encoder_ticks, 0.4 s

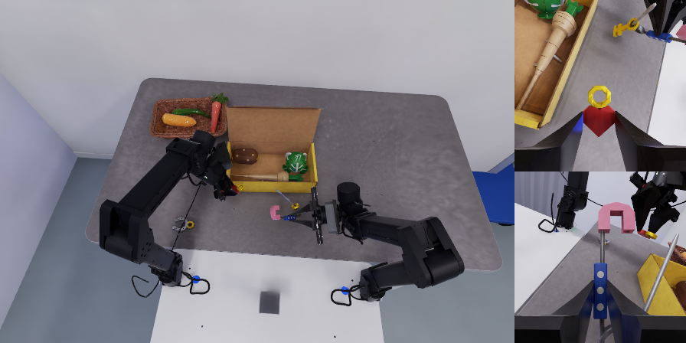R joints 21 81 20 28 -70 -53, 181 -55 105, -9 98 -20, 93 16 33, 14. L joints -17 83 65 -61 33 47, 247 136 140, -1 -58 -82, -91 -34 25, 33. Camera -160 45 957, 50 2 -86, 7 -100 2
2293,2972,2280,2362,1250,1440,14,1853,2994,2789,1359,2426,2579,33

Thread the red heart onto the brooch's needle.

2293,2972,2280,2362,1250,1440,0,1789,3033,2861,1373,2540,2682,28
